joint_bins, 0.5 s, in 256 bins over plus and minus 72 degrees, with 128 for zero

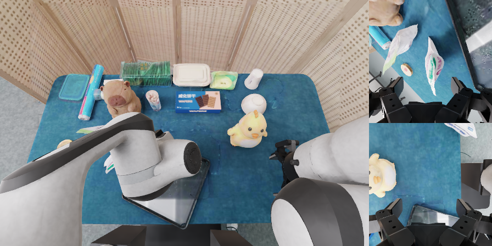R joints -1 -41 -1 -154 -1 111 46, 319 -261 299, -4 -1 -100, -100 4 4, 85. L joints 4 -2 -35 -148 45 118 -64, 375 180 151, 11 68 -73, -65 -51 -56, 76. Camera 276 -25 765, 36 2 -93, 5 -100 0

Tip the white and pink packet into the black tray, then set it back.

128 128 128 128 128 128 128 255 128 128 128 129 128 127 128 229
